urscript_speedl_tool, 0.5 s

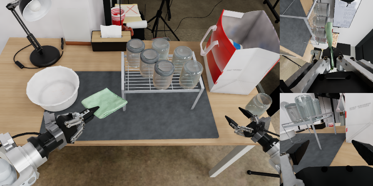R 417 743 450, -58 4 82, 80 22 56, 100. L -103 531 319, 66 16 73, -3 -97 24, 6. Camera 857, 3 81 58, 100 -4 0

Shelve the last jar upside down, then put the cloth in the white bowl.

speedl(in_tool([-0.031, 0.093, -0.073, -0.03, -0.03, -0.06]), a=5) # right
rq_move(0) # right
speedl(in_tool([0.000, 0.000, 0.000, 0.00, 0.00, 0.00]), a=5) # left
rq_move(255) # left
